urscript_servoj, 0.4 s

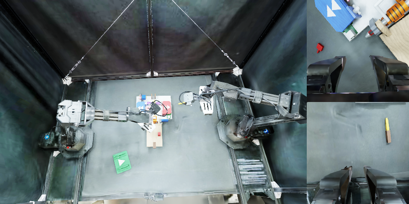R joints -27 -22 35 1 76 -23, 102 -261 161, 0 1 -100, 100 -6 0, 21. L joints 3 23 3 16 79 -49, 72 93 72, 27 23 -93, -65 -67 -36, 43. Camera -269 8 1036, 44 -1 -90, -5 -100 -2
servoj([-0.4773, -0.3885, 0.6032, 0.0230, 1.3280, -0.4098]) # right
rq_move(174) # right
servoj([0.0548, 0.3983, 0.0544, 0.2820, 1.3751, -0.8527]) # left
rq_move(88) # left

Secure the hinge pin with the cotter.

servoj([-0.4728, -0.3837, 0.6299, 0.0194, 1.3125, -0.4102]) # right
rq_move(173) # right
servoj([0.2324, 0.2989, 0.1900, 0.1978, 1.3392, -0.4006]) # left
rq_move(83) # left
